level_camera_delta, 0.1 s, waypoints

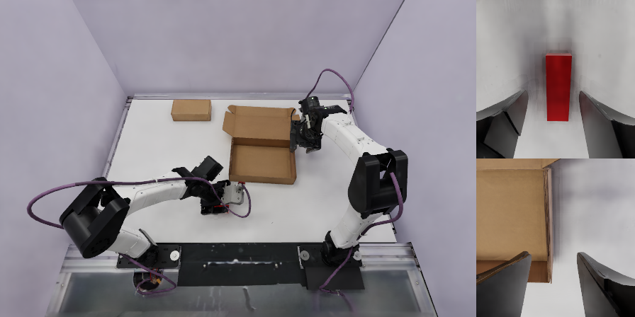R 245 732 480, 1 94 34, 100 2 -7, 52. L -69 818 287, 49 87 -3, -7 1 -100, 62. Camera 853, 1 86 51, 100 -1 0

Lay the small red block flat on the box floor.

R525475484507499510501 L497512496499499501501
